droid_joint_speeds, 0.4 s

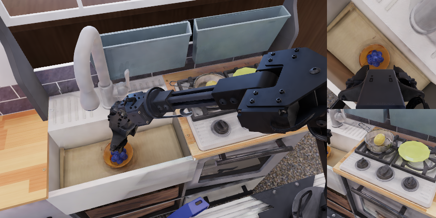R joints 46 34 5 0 38 1, 283 303 -21, 16 17 -97, 72 -70 0, 48. Camera -13 282 482, 58 -15 -80, -24 -97 1

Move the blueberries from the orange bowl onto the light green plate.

[0.09, 0.21, -0.09, -0.04, -0.11, 0.12, 0.15]
